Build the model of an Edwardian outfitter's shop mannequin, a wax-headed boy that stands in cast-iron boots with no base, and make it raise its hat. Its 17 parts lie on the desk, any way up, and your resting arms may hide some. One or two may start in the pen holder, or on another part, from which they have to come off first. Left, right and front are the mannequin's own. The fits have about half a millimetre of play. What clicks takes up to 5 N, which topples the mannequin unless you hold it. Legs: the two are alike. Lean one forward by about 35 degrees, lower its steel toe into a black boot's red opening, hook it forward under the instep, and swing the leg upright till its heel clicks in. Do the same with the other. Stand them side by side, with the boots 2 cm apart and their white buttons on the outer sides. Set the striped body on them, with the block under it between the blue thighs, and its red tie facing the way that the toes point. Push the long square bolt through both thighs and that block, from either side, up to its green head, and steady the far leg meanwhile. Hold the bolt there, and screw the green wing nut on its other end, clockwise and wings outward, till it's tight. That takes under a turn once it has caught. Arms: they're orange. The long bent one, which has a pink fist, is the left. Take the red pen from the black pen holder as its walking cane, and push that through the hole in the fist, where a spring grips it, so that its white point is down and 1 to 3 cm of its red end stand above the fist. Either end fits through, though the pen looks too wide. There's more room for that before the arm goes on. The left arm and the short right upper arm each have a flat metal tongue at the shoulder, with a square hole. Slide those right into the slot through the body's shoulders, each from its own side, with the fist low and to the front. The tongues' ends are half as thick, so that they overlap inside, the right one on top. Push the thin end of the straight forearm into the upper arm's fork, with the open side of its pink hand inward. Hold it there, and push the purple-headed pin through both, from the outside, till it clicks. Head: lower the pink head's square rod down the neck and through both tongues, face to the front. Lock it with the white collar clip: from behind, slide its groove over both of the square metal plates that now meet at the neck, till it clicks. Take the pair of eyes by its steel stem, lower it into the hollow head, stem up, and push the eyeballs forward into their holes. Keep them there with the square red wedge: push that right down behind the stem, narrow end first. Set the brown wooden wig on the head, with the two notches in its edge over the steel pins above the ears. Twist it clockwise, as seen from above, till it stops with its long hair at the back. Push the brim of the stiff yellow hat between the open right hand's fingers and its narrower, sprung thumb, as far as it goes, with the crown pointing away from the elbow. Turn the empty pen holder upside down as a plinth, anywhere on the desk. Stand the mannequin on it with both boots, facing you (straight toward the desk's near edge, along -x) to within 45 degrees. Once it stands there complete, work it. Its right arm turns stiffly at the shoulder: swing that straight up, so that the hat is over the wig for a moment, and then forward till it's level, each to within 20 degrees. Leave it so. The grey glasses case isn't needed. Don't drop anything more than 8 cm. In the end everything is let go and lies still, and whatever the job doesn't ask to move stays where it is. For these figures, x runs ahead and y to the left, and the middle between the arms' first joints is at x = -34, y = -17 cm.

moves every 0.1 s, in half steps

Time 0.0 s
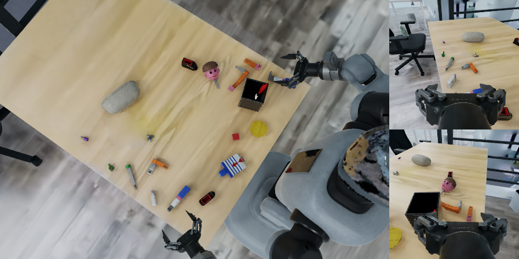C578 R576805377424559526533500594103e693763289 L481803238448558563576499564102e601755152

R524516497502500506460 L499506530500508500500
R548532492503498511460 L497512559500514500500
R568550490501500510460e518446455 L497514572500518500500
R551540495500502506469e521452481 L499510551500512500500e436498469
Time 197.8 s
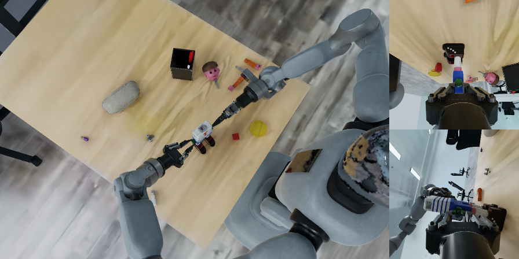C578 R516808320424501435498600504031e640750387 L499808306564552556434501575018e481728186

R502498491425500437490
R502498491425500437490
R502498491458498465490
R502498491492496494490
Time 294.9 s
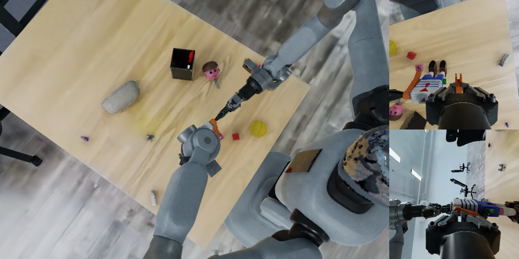C578 R517788320426501433498600504008e615712396 L497789292490599512423500436016e479688201

L503500503503500503490
L509498502497500497490
L506496505
L507498508
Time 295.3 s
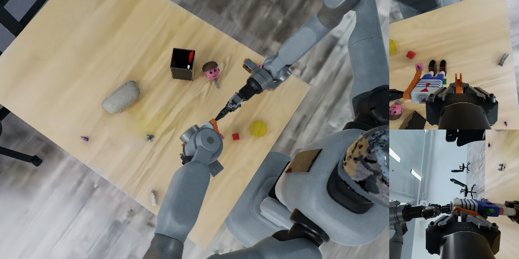C578 R517788320426501433499600504008e615712396 L497789292490599511424499435016e479687202

L506498507
L506498507
L506498507
L506498507
L506498505
L506498505
L506498505
L506498505
L506498505
L506498505
L506498505
L506498505
L506498505
L502498501
L497498497
L496500495
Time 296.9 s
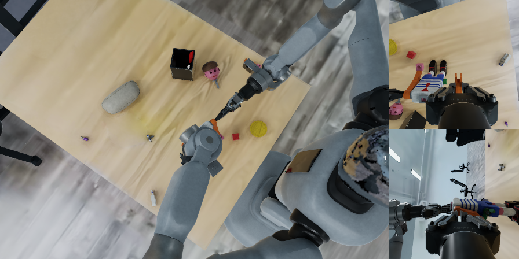C578 R517788320426501433499600504008e615712396 L497789292491599511424500435016e479687202

L497500497
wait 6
R504500505
R509500510
R510500512
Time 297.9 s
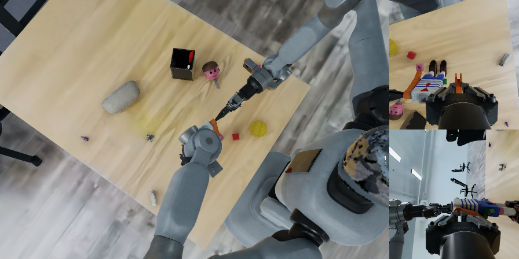C578 R518788321426501432498600503008e615712396 L497789292491599512424501436016e479687201

R512502511
R512502511
R512502513
R507502510
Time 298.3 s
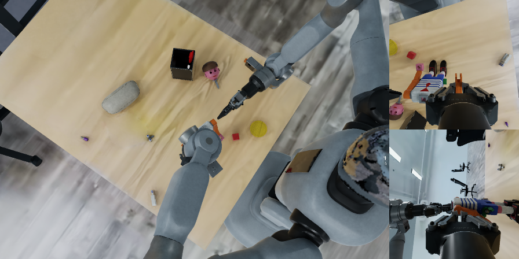C578 R520788322426501432498600503008e617712396 L497789292491599512424501436016e479687201

R502502508
R501502504
R501502504
R501502504
R501502504
R501500504
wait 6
R496500495
R493500490500502500500
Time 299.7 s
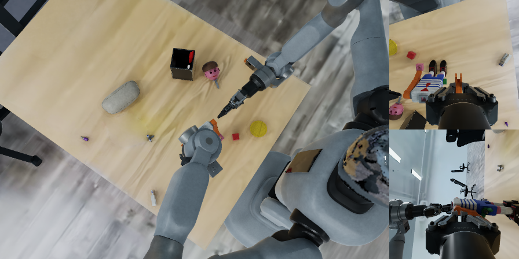C578 R520788323426501433499600504008e618712396 L497789292491599512424500436015e479687201

R492500486
R493498483502502499500
R492498488
R490496488
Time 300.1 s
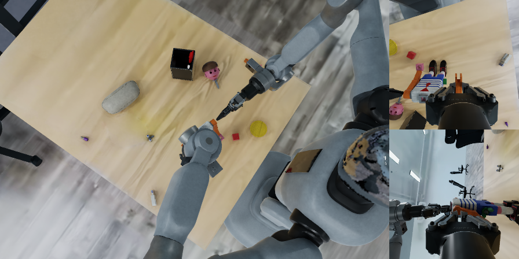C578 R519788321425502434499600505008e617712396 L497789292491599512424500436015e479687201

R488498489
R493498490
R496500495
hold
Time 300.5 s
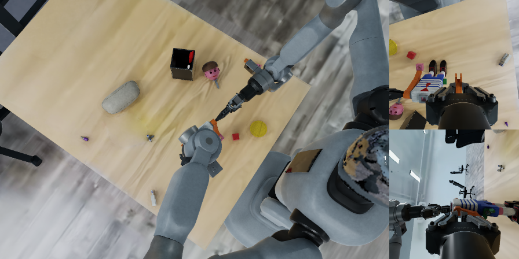C578 R518788320425502434499600505008e616712396 L497789292491599512424500436015e479687201

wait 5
L498500501501506498490
L495498504502510493490
L499498502498506492490
L501498504493502492490
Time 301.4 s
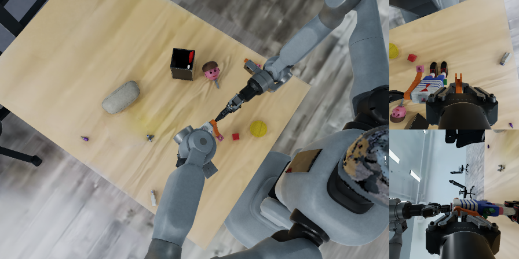C578 R517788320425502434499600505008e616712396 L496788291495599511421503439015e479688199

L502500506502500501490
L500504508514500512490
L509500503502502501490
L515494502488502487490
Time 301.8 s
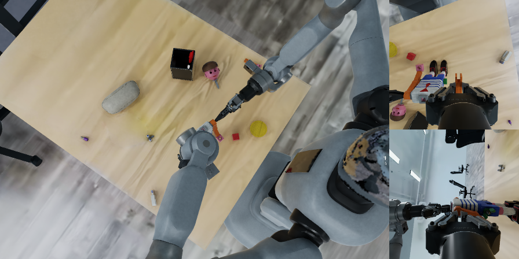C578 R517788320425502434499600505008e615712396 L496789292493599512421502439015e479688199

L506496507499500496490
L505502509516500510490
L513502502504500501490
L517498501488502487490
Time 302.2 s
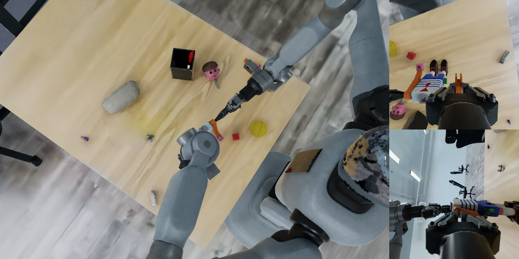C578 R517788320425502434499600505008e615712396 L496788292493599512421502438015e479688199

L509498510497502497490
L506502513513502509490
L516502506509502502490
L521500500495502491490
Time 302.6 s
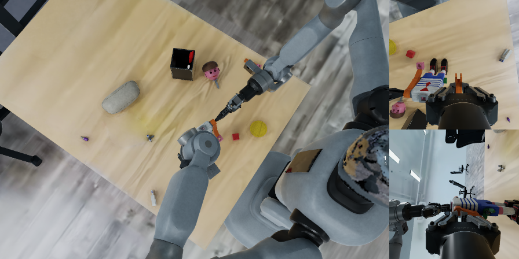C578 R517788320425502434499600505008e616712396 L496789293491599514421501438015e479688199

L516498504496502493490
L512500507
L514500506
L514500504
L514500504
L514500506
L514500506
L514500504
L514500504
L514500506
L514500506
L514500504
L514500504
L511500501
L506500498
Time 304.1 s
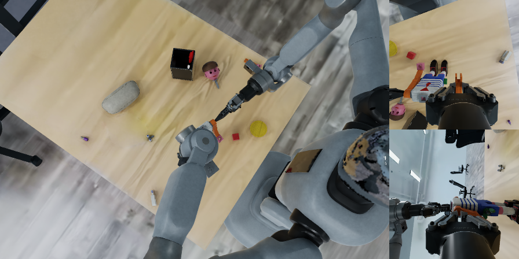C578 R517788320425502434499600505008e616712396 L496788292492599513421502438015e479688200

L506500498
L501500498
L498500494
L498500494
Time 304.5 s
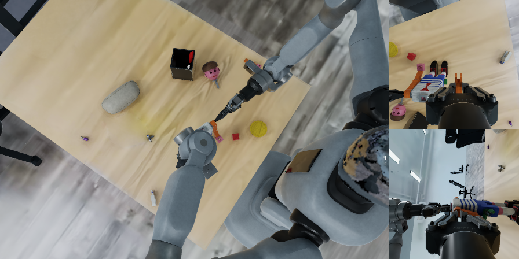C578 R517788320425502434499600505008e616712396 L496789292493599513421503439015e479688199

hold
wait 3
R506500505
R511500507
R511500509
